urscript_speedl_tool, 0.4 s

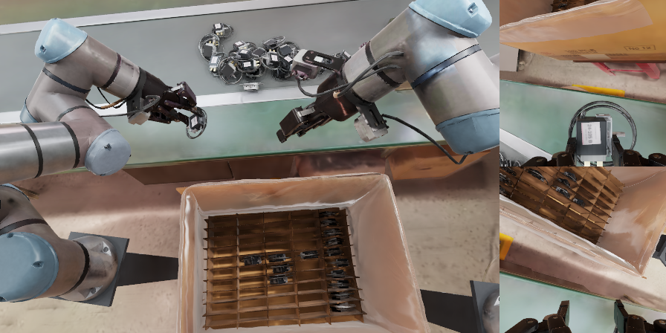R 56 481 260, -54 84 -4, -74 -50 -45, 52. L -183 570 365, 52 85 5, -83 52 -19, 39. Camera 737, -6 93 36, 100 6 0

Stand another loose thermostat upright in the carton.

speedl(in_tool([-0.129, -0.048, -0.007, -0.28, -0.03, 0.57]), a=5) # right
rq_move(103) # right
speedl(in_tool([0.073, -0.188, 0.094, 0.31, 0.21, -1.09]), a=5) # left
rq_move(255) # left
